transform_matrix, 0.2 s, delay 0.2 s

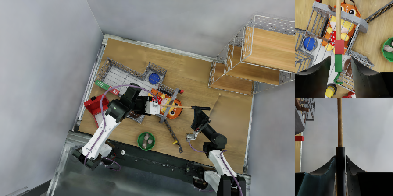R 344 -140 232, 53 84 12, -18 -3 98, 18. L 303 118 242, 23 -68 -69, -97 -16 -17, 41. Camera 172 93 1117, 19 4 -98, 23 -97 0
right matrix: -0.831 -0.181 0.527 0.344 0.540 -0.030 0.841 -0.140 -0.136 0.983 0.122 0.232; gripper: 0.018
left matrix: -0.001 -0.973 0.231 0.303 -0.712 -0.162 -0.684 0.118 0.703 -0.165 -0.692 0.242; gripper: 0.041

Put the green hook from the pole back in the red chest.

right matrix: -0.829 -0.182 0.529 0.344 0.542 -0.029 0.840 -0.140 -0.137 0.983 0.123 0.232; gripper: 0.000
left matrix: -0.025 -0.969 0.244 0.304 -0.704 -0.156 -0.693 0.122 0.710 -0.189 -0.678 0.240; gripper: 0.040
